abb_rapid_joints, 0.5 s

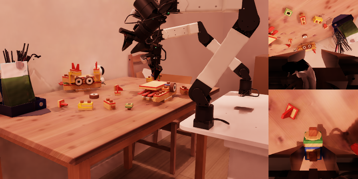R joints 20 139 129 -74 11 -29, 480 -172 85, 14 -14 -98, -73 65 -20, 31. L joints 13 58 59 -42 17 36, 310 319 272, 76 -12 -64, 38 88 29, 40. Camera -296 1139 334, 56 -80 -21, -82 -58 0
T_ROB_R: MoveAbsJ [19.8,138.9,128.9,-74.1,11.4,-29.3], vmax, fine, tool0;
T_ROB_R: g_MoveTo 30.8;
T_ROB_L: MoveAbsJ [12.7,57.9,59.3,-41.9,16.6,35.6], vmax, fine, tool0;
T_ROB_L: g_MoveTo 39.6;

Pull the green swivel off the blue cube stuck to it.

T_ROB_R: MoveAbsJ [24.6,134.5,124.4,-76.6,19.4,-45.7], vmax, fine, tool0;
T_ROB_R: g_MoveTo 18.9;
T_ROB_L: g_MoveTo 40.3;
